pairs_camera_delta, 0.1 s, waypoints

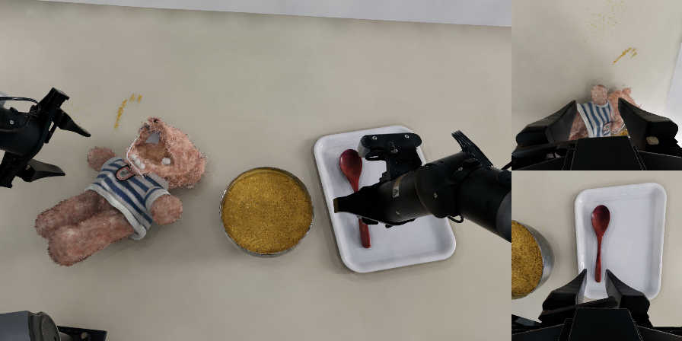R 183 59 671, -13 22 97, 99 -3 14, 29. L -305 -33 698, 41 22 88, 57 -82 -6, 69. Camera 706, 0 -44 -90

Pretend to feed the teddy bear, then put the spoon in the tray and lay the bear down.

R: position x=-5 y=-23 z=-41 rotation rx=+2.4 ry=-1.0 rz=-1.8 grip=+1 | L: position x=-12 y=-10 z=-38 rotation rx=+0.1 ry=+0.6 rz=+0.1 grip=+1
